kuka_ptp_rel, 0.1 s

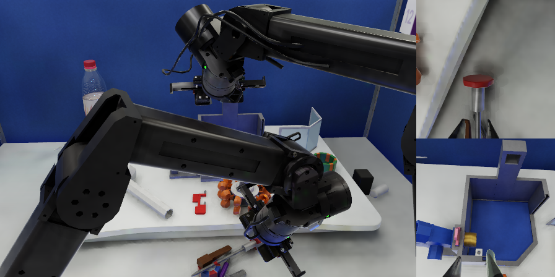R joints 46 106 111 -52 35 31, 408 -29 219, 78 0 -63, 1 -100 1, 19. L joints -69 128 104 -61 -34 -7, 229 -91 7, 52 9 -85, -75 -43 -51, 19. Camera -209 29 465, 88 -6 -48, -7 -100 0

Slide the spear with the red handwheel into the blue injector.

R: GRIP(19.7)
L: PTP_REL {A1 0.35, A2 0.31, A3 -0.59, A4 1.24, A5 0.06, A6 0.50}
L: GRIP(18.6)
